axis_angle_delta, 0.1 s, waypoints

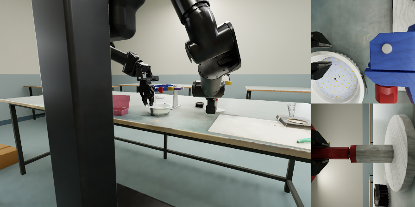R 524 -329 133, 100 0 -5, 0 100 1, 22. L 292 10 47, -1 -17 -99, -5 -98 17, 26. Camera -479 -451 212, 87 47 -18, 47 -88 0

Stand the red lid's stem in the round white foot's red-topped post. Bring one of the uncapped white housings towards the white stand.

right position: 0.0 0.1 -0.6; rotation: 0.18 0.78 0.60 0.2; gripper: 0.0
left position: 0.0 0.1 0.0; rotation: 0.48 0.46 0.74 0.4; gripper: 2.6
